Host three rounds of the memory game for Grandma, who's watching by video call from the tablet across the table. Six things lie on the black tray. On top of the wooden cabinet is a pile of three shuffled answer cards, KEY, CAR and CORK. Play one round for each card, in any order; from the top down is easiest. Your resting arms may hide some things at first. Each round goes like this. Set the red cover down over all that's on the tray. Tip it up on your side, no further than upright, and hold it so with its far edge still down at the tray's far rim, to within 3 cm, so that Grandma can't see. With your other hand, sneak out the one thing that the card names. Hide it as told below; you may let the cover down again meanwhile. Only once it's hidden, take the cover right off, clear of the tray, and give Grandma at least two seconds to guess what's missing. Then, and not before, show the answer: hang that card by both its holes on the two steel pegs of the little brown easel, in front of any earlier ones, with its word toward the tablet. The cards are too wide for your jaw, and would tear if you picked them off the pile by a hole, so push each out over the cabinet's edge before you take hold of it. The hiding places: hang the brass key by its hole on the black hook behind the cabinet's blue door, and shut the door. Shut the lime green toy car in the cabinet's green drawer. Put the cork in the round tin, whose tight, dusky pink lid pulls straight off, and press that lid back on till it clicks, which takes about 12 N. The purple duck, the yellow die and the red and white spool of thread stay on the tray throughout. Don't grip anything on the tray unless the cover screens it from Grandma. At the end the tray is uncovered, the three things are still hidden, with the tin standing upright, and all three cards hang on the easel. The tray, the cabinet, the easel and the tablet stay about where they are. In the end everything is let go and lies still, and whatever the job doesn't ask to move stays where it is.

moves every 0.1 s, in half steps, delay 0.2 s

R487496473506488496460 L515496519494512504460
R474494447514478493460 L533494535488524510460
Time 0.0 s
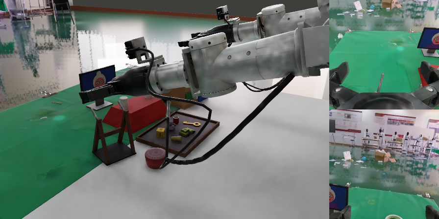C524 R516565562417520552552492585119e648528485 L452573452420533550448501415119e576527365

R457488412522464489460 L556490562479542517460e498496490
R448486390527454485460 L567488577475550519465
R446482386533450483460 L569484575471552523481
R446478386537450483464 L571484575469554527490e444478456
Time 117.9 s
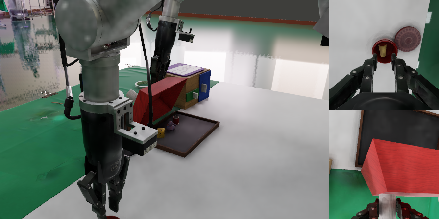C524 R493600518481595476457470415031e569500511 L474613363495600506553497584028e523482340

hold
L497504486500514500540
L493508472498528500540
L492516456498544500540
L494520454500558500525
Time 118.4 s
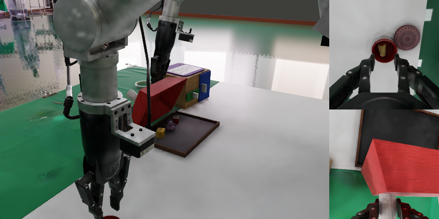C524 R493600518481595476457470415031e569500511 L472614360496600506562498578057e523482341

L492522446498562500513
L492520448498564500505
L493518460500554500500
L495514468500544500500
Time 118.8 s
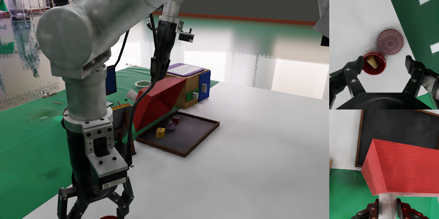C524 R493600518481595476457470415031e569500511 L468618351499600507592498539081e523485342

L499508484500524500500
L498502496
hold
hold
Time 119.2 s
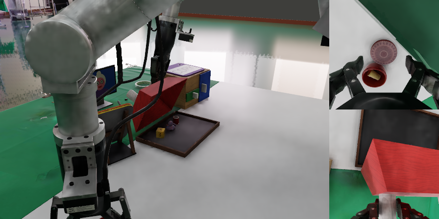C524 R493600518481595476457470415031e569500511 L467619347500600507598498521081e522489344

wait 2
L502526504500498498500
L502552506
L502554506
L500544500
L498522498
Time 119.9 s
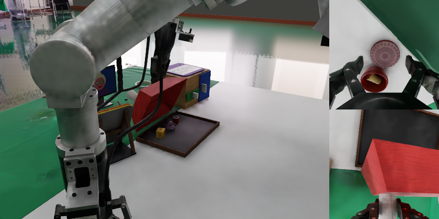C524 R493600518481595476457470415031e569500511 L467627349501600508598497521081e521493348

L500506498
L498500498498502502460
L498500498498502500460
L502500496498502500460
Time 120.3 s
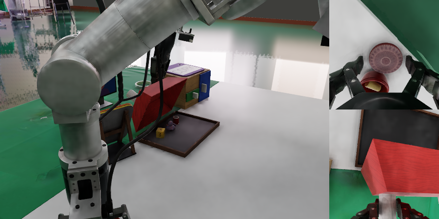C524 R493600518481595476457470415031e569500511 L467630349500600508598498522072e521497351

L502500496500500500460
L502500498500500500460
L502500498500500500460
L500476498
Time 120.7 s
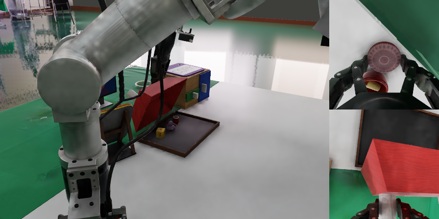C524 R493600518481595476457470415031e569500511 L467630349501600507598498521063e521495349

L500452496
L498442496
L500444500
L502460512
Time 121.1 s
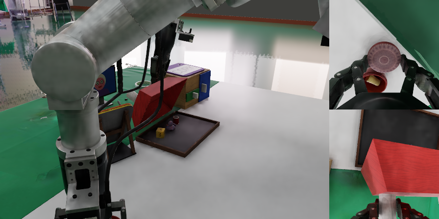C524 R493600518481595476457470415031e569500511 L467622348500600507598498522063e522491346

L503476524
L508490550
L512498564
L509500568
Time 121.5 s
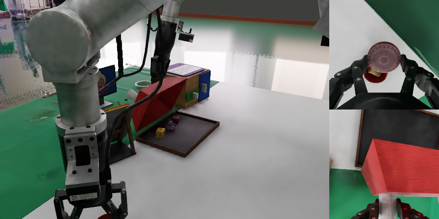C524 R493600518481595476457470415031e569500511 L468616352501600506598498522063e522485342

L508500558
L505512538
L503524522
L502518508
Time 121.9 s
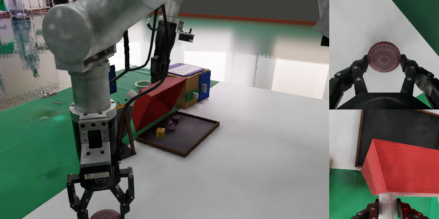C524 R493600518481595476457470415031e569500511 L469617363501600507598498521063e522486343

L500506502
L502502496
L502502496
L502502496
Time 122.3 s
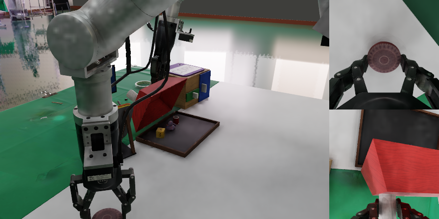C524 R493600518481595476457470415031e569500511 L469619364500600508598498521063e521488344

L502502496
L502502496
L502502496
L502502504
L504502510
L506502510
L504502504
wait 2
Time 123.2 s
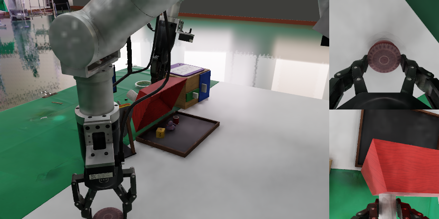C524 R493600518481595476457470415031e569500511 L470619365500600507598498521063e521488344

L502500504
L502498504
hold
hold
hold
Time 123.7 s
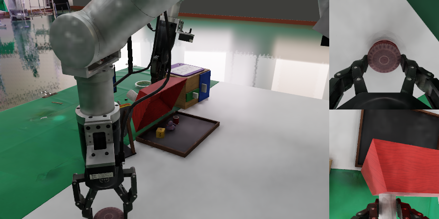C524 R493600518481595476457470415031e569500511 L470620366501600507598498521063e521488344

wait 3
L498506498
L498514498
L500514502
L502512504
L500512502
